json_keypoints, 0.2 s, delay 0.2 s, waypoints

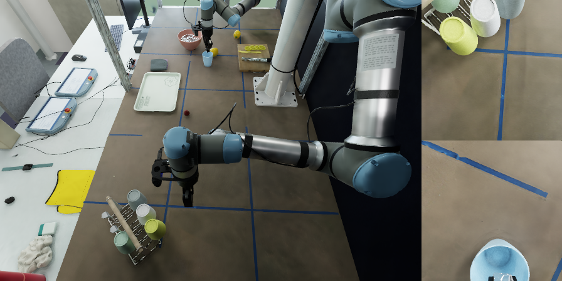R 450 -281 123, 0 0 -100, 39 -92 0, 21. L 466 824 272, -1 0 -100, 5 -100 0, 88. Camera 380 1114 1011, 2 -57 -82, -100 -3 -1
{"right": {"points": [450.4, -280.9, 242.6, 442.5, -261.6, 122.7, 458.4, -299.5, 122.6]}, "left": {"points": [466.7, 824.4, 392.1, 468.4, 770.6, 272.1, 462.8, 878.0, 272.1]}}

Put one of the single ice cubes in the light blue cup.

{"right": {"points": [450.3, -279.5, 188.3, 446.3, -269.9, 68.4, 454.1, -288.3, 68.3]}}
